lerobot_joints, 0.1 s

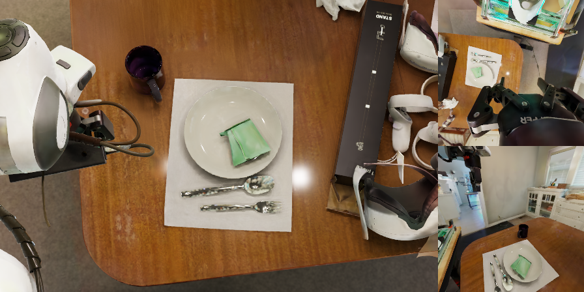R joints 4 -38 4 -150 0 109 -7, 322 35 381, -9 -6 -99, -23 97 -3, 87. Camera 15 -216 1390, 31 1 -95, 4 -100 0
{"j1.pos": 3.9, "j2.pos": -37.9, "j3.pos": 3.7, "j4.pos": -150.5, "j5.pos": -0.3, "j6.pos": 108.6, "j7.pos": -7.3, "grip.pos": 100}

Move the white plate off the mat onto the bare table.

{"j1.pos": 3.7, "j2.pos": -37.8, "j3.pos": 3.9, "j4.pos": -152.3, "j5.pos": -1.8, "j6.pos": 111.3, "j7.pos": -7.9, "grip.pos": 54}
